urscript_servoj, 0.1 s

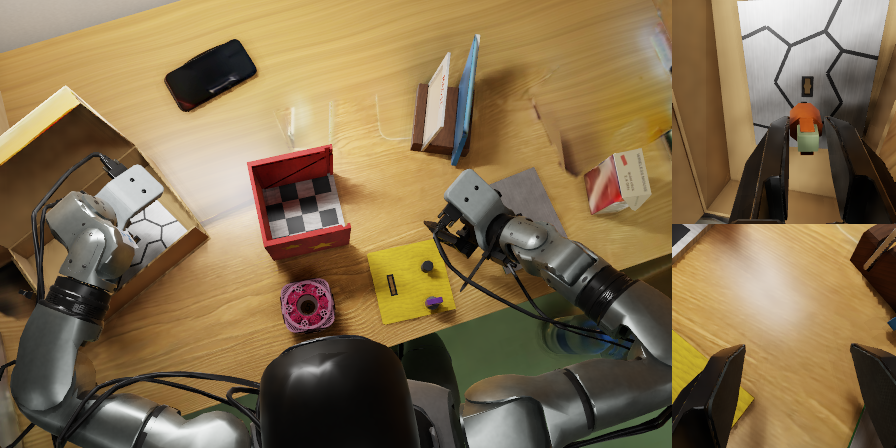R joints -25 -83 42 -20 69 18 10, 268 -171 46, 53 48 -69, 65 -76 -3, 56. L joints -74 75 -62 1 -9 62 -71, 293 276 78, 10 4 -99, -79 -60 -10, 17. Camera 97 10 942, 19 -3 -98, -15 -99 0
servoj([-0.4330, -1.4433, 0.7278, -0.3521, 1.2129, 0.3115, 0.1679]) # right
rq_move(79) # right
servoj([-1.2989, 1.3161, -1.0843, 0.0128, -0.1638, 1.0759, -1.2423]) # left
rq_move(201) # left

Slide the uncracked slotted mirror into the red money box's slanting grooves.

servoj([-0.4175, -1.4506, 0.7143, -0.3083, 1.2442, 0.2953, 0.1451]) # right
rq_move(77) # right
rq_move(255) # left
